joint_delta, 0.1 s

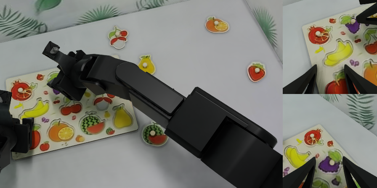R joints -44 -6 40 -45 -19 19 29, 597 127 49, 53 62 -58, 78 -63 4, 49. L joints 23 -35 -36 83 39 1 -38, 521 233 21, 68 -27 -68, -40 -91 -4, 49. Camera 118 59 759, 46 -14 -88, -29 -96 0

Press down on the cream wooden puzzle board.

R501510496467501497508501 L505488514539498506502501
